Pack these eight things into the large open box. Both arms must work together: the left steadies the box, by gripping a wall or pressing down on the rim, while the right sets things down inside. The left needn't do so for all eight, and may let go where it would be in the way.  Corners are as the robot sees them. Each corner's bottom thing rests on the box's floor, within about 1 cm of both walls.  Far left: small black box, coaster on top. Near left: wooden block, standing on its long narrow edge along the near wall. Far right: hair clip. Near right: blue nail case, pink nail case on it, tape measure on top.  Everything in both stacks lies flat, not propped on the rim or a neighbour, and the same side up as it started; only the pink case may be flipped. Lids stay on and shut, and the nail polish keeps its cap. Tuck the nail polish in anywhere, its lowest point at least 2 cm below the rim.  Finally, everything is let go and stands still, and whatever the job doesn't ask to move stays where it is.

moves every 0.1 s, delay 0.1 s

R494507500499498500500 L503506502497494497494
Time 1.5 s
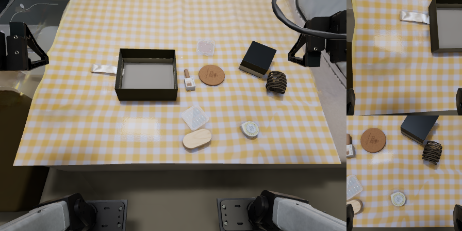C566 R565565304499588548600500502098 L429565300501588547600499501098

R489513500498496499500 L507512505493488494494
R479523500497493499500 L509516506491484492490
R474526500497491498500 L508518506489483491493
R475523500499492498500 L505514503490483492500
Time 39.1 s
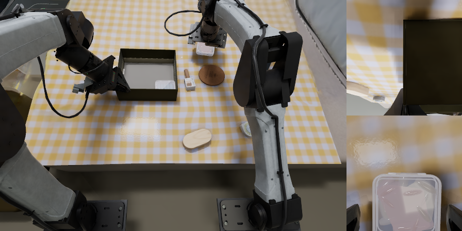C566 R531633382507591541598501483085 L465620319553585497497506600002

R500495503
R499496502
R499496501
R499496501
R499497501
R499497501
R498497501
R499497501
R498497501
R499497501
R499497500
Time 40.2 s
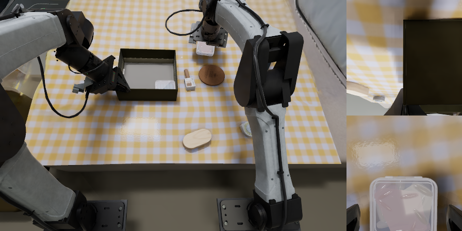C566 R532632382507590543598501482085 L465620319553585497497506600002

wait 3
R500503501
R501507502
R501509503
R500511503
R501514503
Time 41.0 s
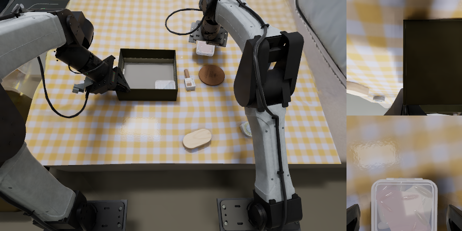C566 R532632383507590543598501482085 L465620319553585497497506600002

R501517503
R501520503
R501521502
R502521500
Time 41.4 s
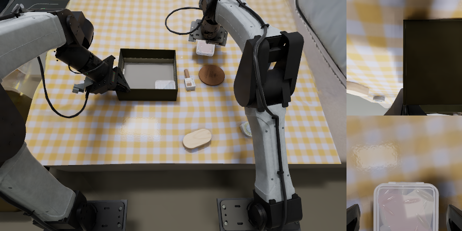C566 R531631384507589545598502482085 L465620319553585497497506600002

R502522500
R502522499497500500500
R502522499497500500500
R502522499496500500500
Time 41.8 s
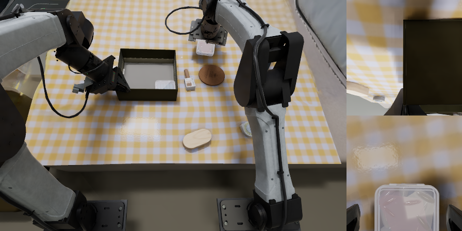C566 R531631385506588546598502482085 L465620319553585497497506600002

R502523497496500499500
R502520497496500499500
R502511497
R502504498
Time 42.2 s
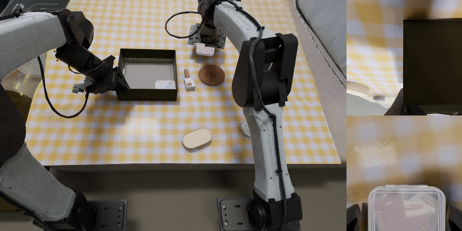C566 R531636384507590543598501482085 L465620319553585497497506600002

R502501499
hold
hold
hold
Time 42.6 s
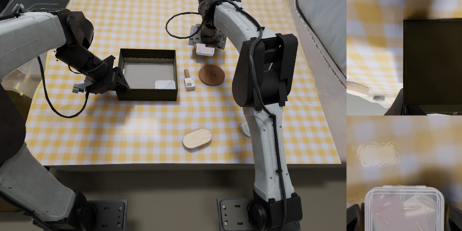C566 R532636384507590543598501482085 L465620319553585497497506600002

hold
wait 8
R500500499500500500473
R499499500500500500473
R499498500500500501485
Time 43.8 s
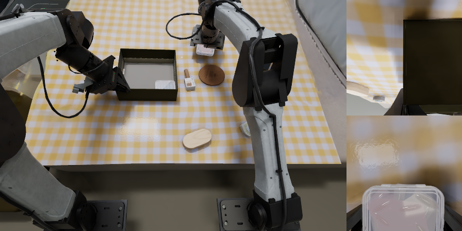C566 R532637384507590543598500482069 L465620319553585497497506600002

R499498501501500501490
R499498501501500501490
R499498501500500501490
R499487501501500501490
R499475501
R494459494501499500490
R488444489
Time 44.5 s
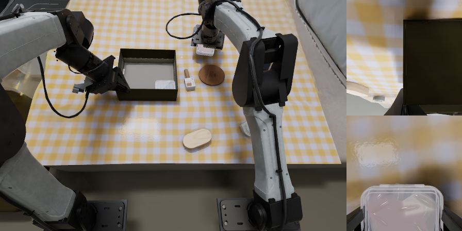C566 R532635384507590543598501482069 L465620319553585497497506600002

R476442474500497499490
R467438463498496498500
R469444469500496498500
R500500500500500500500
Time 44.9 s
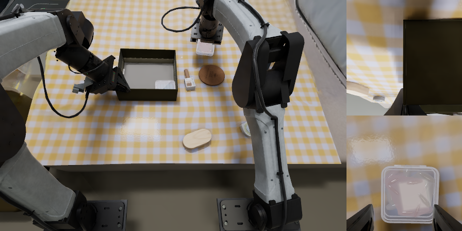C566 R525623377506591541599499487059 L465620319553585497497506600002

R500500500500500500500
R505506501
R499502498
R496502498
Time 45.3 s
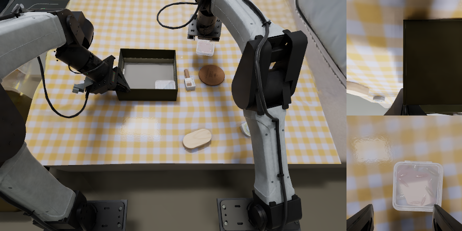C566 R526623378506591542599499486059 L465620319553585497497506600002

R496502498
R500507501499500500527
R503512503499501500527
R503513503499501500515
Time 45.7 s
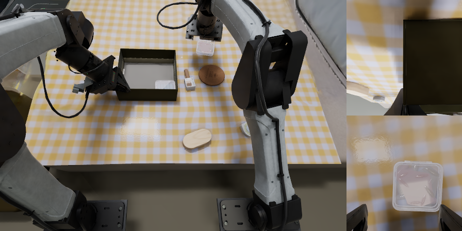C566 R526623378506591542599499486084 L465620319553585497497506600002

R503516505
R506518506
R508519507499502500500
R509518507
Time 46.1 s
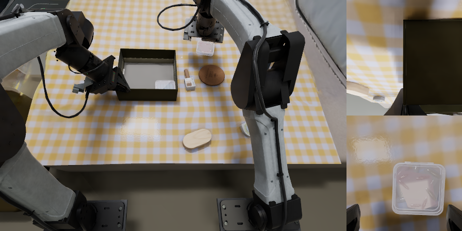C566 R526626379507591541599499486085 L465620319553585497497506600002

R507515505
R506511506
R505509507
R506511507
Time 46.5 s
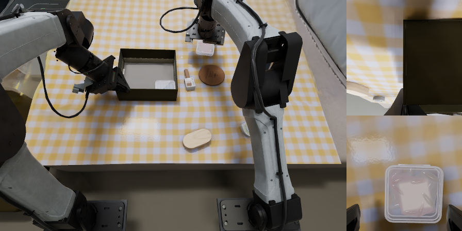C566 R528628380507591541599499485085 L465620319553585497497506600002

R506513506500501500500
R505510505
R503507505
R502506504
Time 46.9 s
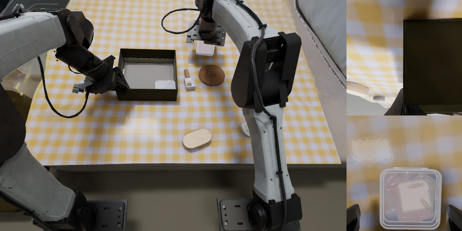C566 R529630380508591541599499484085 L465620319553585497497506600002

R502506504
R502505504
R502505504
R502504503
R501499504
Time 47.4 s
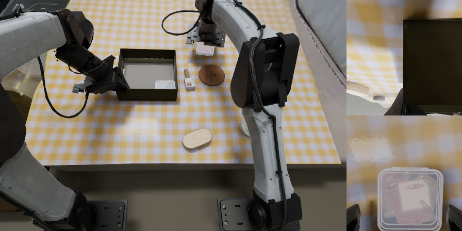C566 R530633380508592539599498484085 L465620319553585497497506600002

R500495504
R499495503
R499496502
hold
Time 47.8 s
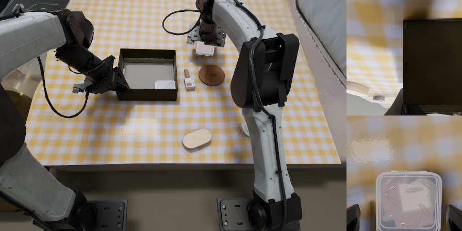C566 R530632381508591541599499484085 L465620319553585497497506600002

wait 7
R499501499
R500501499
hold
R500501498
R500501498
R500501498
R503501499500501500500
R507501499500502500500
R507501499
R506501499
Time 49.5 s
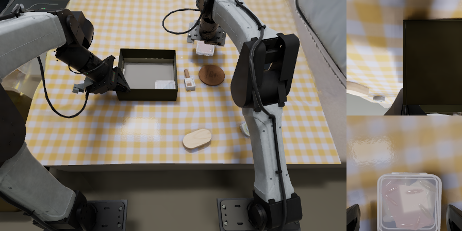C566 R530632382508591541599499483085 L465620319553585497497506600002

R503499500
hold
hold
hold
R501504501
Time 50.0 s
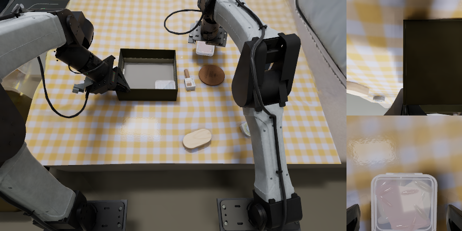C566 R531632382508591540599499483085 L465620319553585497497506600002

R501507502
R501508504
R501507505
R501509504
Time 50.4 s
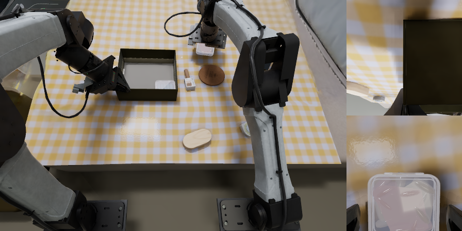C566 R531634382508591541599499483085 L465620319553585497497506600002

R502512503
R503515502
R503516503
R503517502
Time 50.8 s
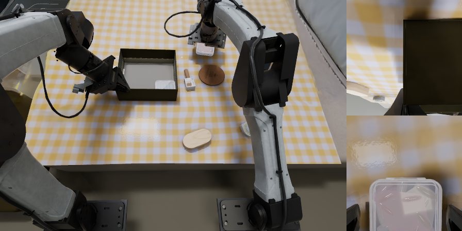C566 R531634383508590543599500483085 L465620319553585497497506600002

R502517500
R502514499
R501511499
R502511499
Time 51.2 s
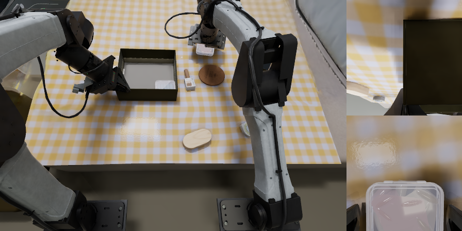C566 R531636383508590542598500483085 L465620319553585497497506600002

R502510499
R501510499
R501508498
R501505499
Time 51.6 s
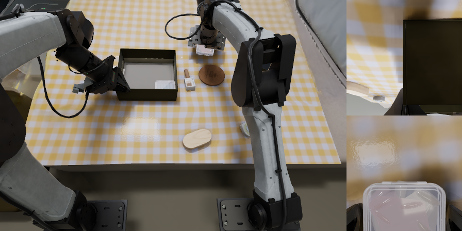C566 R531637384508590542598500483085 L465620319553585497497506600002

R501505499
R501505498
R501505498
R501505498
R501505498
R501505498
R501504498
R501504498499500501500
R501504498499500502500
R501504498499500502473
R500504496499500501473
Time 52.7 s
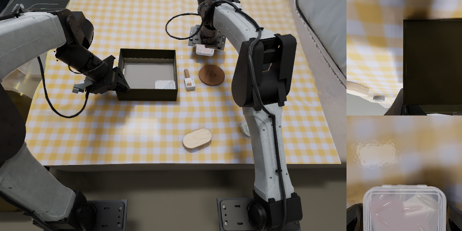C566 R532637385507590544598501482074 L465620319553585497497506600002

R499504494498500500485
R499504494498500500490
R499504494497499500490
R499504494497499501490
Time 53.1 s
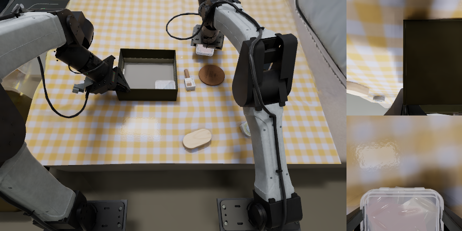C566 R532637385507590544598501482069 L465620319553585497497506600002

R499504494
R499504494
R499504494
R499504494
R499503494
R499504494
R499504494
R499503494
R499492494498500500490
R499481494
R494464489
R487448484499498500490
R475436475500496499490
R464425470502495499490
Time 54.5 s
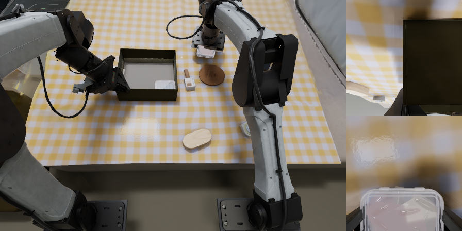C566 R532637380508592537598498482069 L465620319553585497497506600002

R465426475504496500490
R474429486508497501490
R477426483508498500490
R475423474506499499490
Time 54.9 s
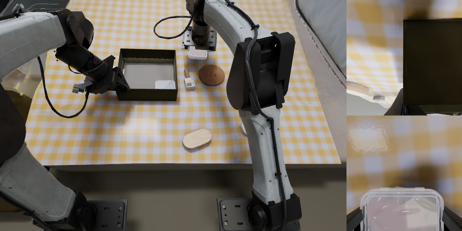C566 R523631373507594533599497489069 L465620319553585497497506600002

R479427478507499499490
R481431486509499500490
R480430485510499500490
R479429480509499500490
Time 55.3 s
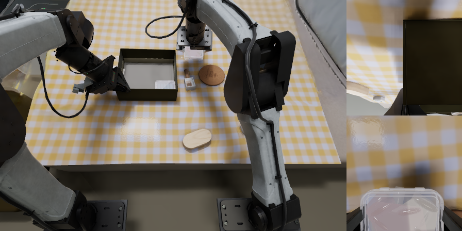C566 R517626367508595530599494492069 L465620319553585497497506600002

R483432483509500500490
R477430480509498500490
R474433476508498500490
R471434471507498499490
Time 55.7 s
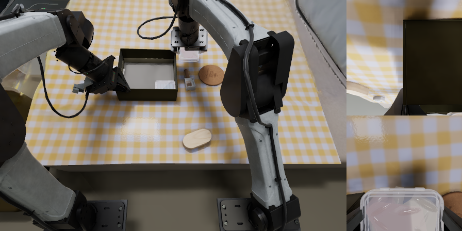C566 R512623360511596527599491494069 L465620319553585497497506600002

R477434479509498501490
R470435474508497503490
R471439479508496505490
R463445472506495505490
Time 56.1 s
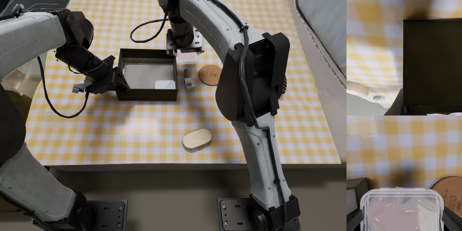C566 R511619356518595527598483494069 L465620319553585497497506600002

R455451465504494505490
R455454462503494504490
R470454472504497504490
R481455478505499504490
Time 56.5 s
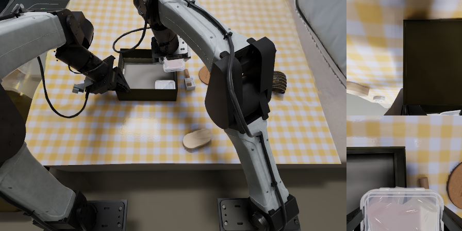C566 R497620346516596524598482503069 L465620319553585497497506600002

R485456482506500504490
R485457482506500504490
R484458481505499503490
R485459481505499503490
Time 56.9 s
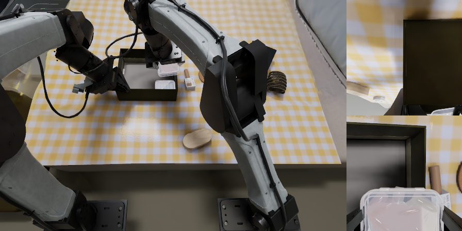C566 R494620343517596523598482503069 L465620319553585497497506600002

R488459484505499503490
R490459487506500503490
R491460488506500503490
R490461488506500503490
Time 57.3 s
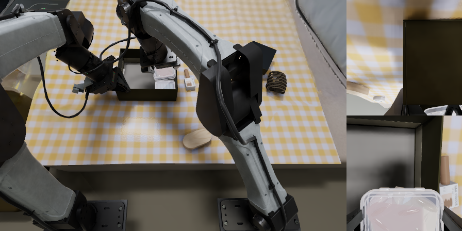C566 R492620340518596521598481505069 L465620319553585497497506600002

R489461488506499503490
R491461489506500503490
R493461492506500504490
R495461494506500504490
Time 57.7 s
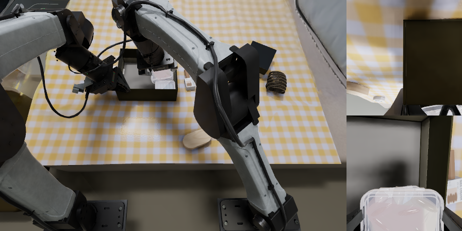C566 R490620338518596521598481505069 L465620319553585497497506600002

R496461495507500504490
R496461495507500504490
R496461495507500504490
R496462496506500504490
R497465498506500503490
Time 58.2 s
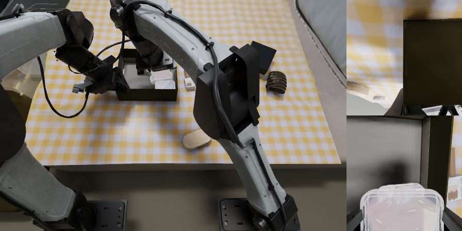C566 R489617336517596521598481505069 L465620319553585497497506600002

R499473500505500503490
R501485501503500501490
R502495501
R501503502
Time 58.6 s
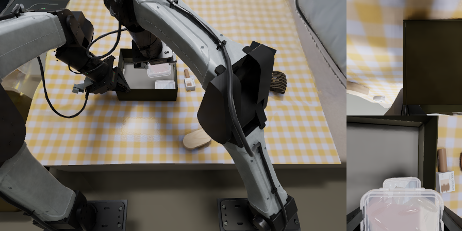C566 R489609336514596526599484505069 L465620319553585497497506600002

R500505502
R499505503
R499505502
R499505502
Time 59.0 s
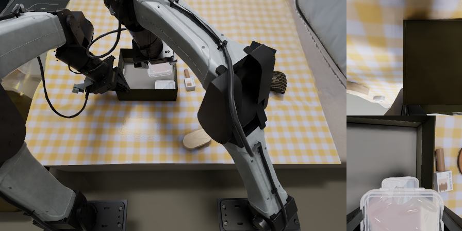C566 R489608336514595526599484504069 L465620319553585497497506600002

R500507501
R500507501
R500507501
R500507501
R500507501
R500506501
R500504501
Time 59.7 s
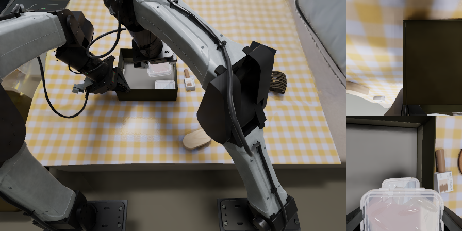C566 R489610336515595526599484504069 L465620319553585497497506600002

hold
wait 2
R500508500499500500490
R499517499498500499490
R499527497497500498490
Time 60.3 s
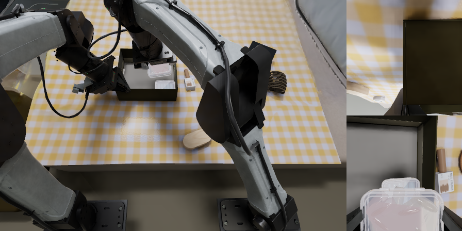C566 R489611336515596525598483505069 L465620319553585497497506600002

R500533496496500498490
R499528497497500498490
R498522497
R497519497
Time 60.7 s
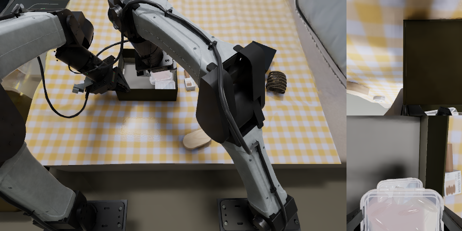C566 R490619336518596522598481505069 L465620319553585497497506600002

R499519495
R498512496
R496503497503501503490
R495499498503501503490
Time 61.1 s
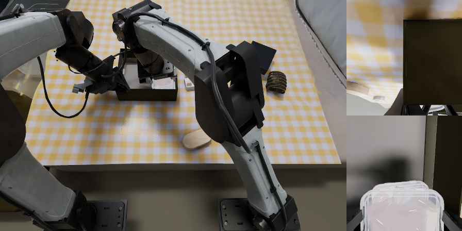C566 R491627334520596519597478506069 L465620319553585497497506600002

R495497498503501503490
R495496498503500503490
R496498496503500503490
R497496496503500503490
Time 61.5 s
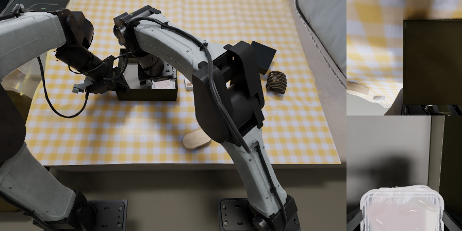C566 R490629335519596521598479505069 L465620319553585497497506600002

R497494495
R498494494
R498494494
R499494493
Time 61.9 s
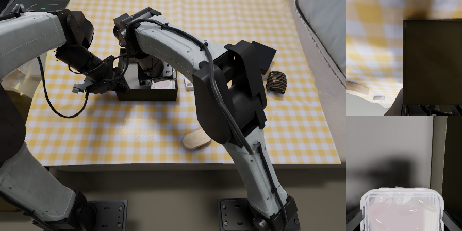C566 R490629335518596522598480505069 L465620319553585497497506600002

R499493493
R499493493
R499494494
R499494496
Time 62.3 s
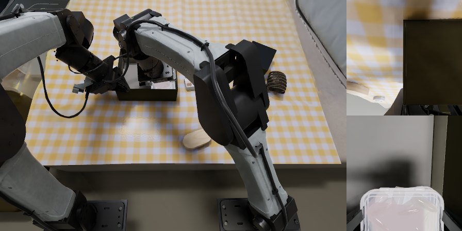C566 R489629334518596523598480505069 L465620319553585497497506600002

R500494497
R500495498
R500495499
R500496500
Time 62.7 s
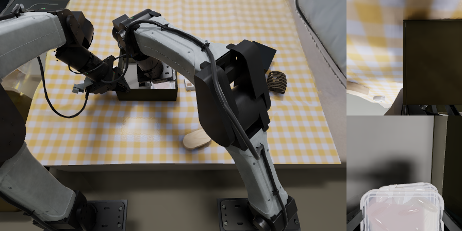C566 R489628334518596523598481505069 L465620319553585497497506600002

hold
hold
hold
R499499502
